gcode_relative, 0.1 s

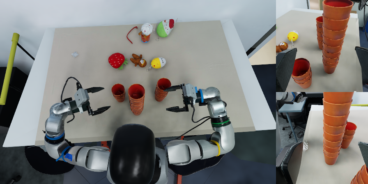R 207 -141 253, 5 97 -24, 100 -5 2, 81. L 230 119 276, 30 -92 -24, -95 -31 -1, 81. Camera 2 1 872, 38 -3 -93, -9 -100 0

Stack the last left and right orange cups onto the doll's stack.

M2
